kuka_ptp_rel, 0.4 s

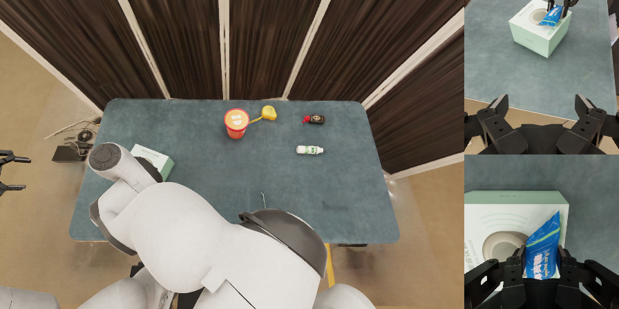R joints 48 31 8 -106 0 151 119, 384 335 119, 7 24 -97, -94 33 1, 37. L joints 39 29 26 -95 -35 85 106, 358 665 217, 15 -63 -76, -97 -23 0, 85. Camera 228 -37 833, 35 1 -94, 4 -100 1

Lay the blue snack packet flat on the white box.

R: PTP_REL {A1 0.29, A2 0.09, A3 -0.34, A4 0.12, A5 0.29, A6 0.00, A7 -0.23}
R: GRIP(37.2)
